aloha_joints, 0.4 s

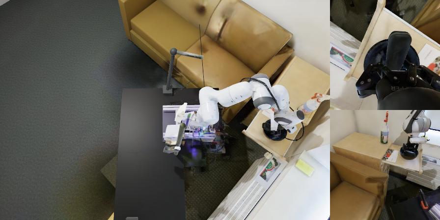R joints 4 41 -9 -111 10 144 -2, 576 -49 26, -12 2 -99, 19 98 0, 76. Camera -291 -560 1757, 0 37 -93, 100 -1 0
[0.073, 0.722, -0.161, -1.937, 0.180, 2.522, -0.033, 0.86]

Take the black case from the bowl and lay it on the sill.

[0.074, 0.722, -0.161, -1.938, 0.181, 2.522, -0.033, 0.41]
